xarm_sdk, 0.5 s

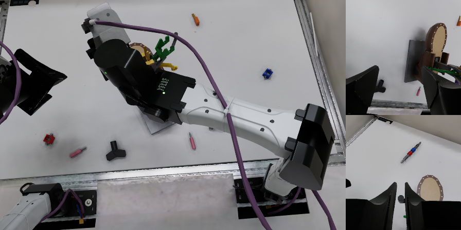R 327 112 290, 85 47 -23, 48 -88 -2, 13. L 277 259 224, 70 -12 -71, 43 -72 54, 71. Camera -30 -28 804, 33 -1 -94, -7 -100 -1
right.set_servo_cartesian([326.9, 112.0, 290.0, -174.4, -76.9, 23.2])
right.set_gripper_position(129)
left.set_servo_cartesian([276.9, 258.6, 223.7, 142.5, -27.0, 49.9])
left.set_gripper_position(705)

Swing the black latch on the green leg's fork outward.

right.set_servo_cartesian([316.8, 106.1, 305.8, -174.4, -76.9, 23.2])
right.set_gripper_position(305)
left.set_servo_cartesian([277.0, 258.4, 223.6, 142.5, -26.9, 49.9])
left.set_gripper_position(708)
